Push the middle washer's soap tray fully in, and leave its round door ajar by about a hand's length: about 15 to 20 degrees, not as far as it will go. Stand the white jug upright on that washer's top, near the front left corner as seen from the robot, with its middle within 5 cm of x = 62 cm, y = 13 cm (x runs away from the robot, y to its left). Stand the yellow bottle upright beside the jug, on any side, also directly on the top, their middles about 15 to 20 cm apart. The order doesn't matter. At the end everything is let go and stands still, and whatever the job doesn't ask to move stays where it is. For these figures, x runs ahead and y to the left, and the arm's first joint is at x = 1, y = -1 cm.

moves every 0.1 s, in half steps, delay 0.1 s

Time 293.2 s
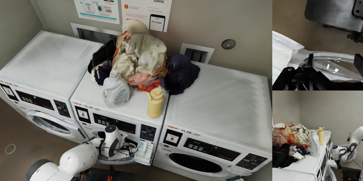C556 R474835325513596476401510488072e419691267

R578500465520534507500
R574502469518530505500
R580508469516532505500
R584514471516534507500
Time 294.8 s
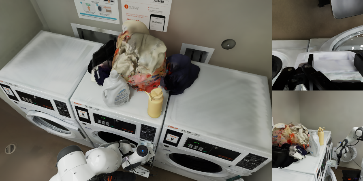C556 R506845318498600502405498531072e438695279

R544500593527498486500
R548500597527498484500
R550500597527498484500
R552500591525500484500
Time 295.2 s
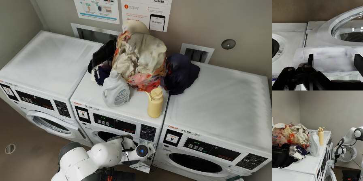C556 R510845332502599517405497531072e440697283

R551502581523500487500
R548502569519500487500
R544500557517500487500
R539500540511500489500
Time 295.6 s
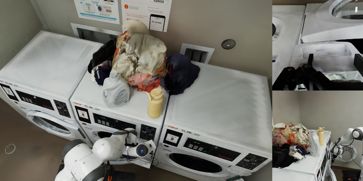C556 R513845344506595529405497531072e444699288

R536500532507500490500
R534500526503500492500
R534500524503500492500
R531500516502500492500
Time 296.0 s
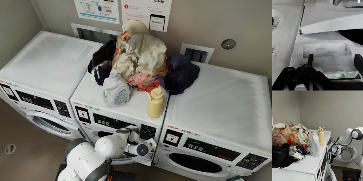C556 R515845349507594533405497530072e446701290

R529500514502500492500
R529498514502500492500
R529498516502500492500
R529498518502500492500
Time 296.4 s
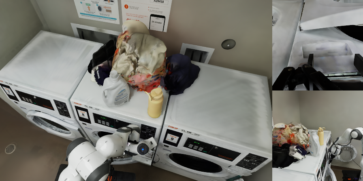C556 R516846351508593535405497530072e447701291

R529498514502502492500
R527498508502502492500
R526498506500500492500
R526496506500500492500
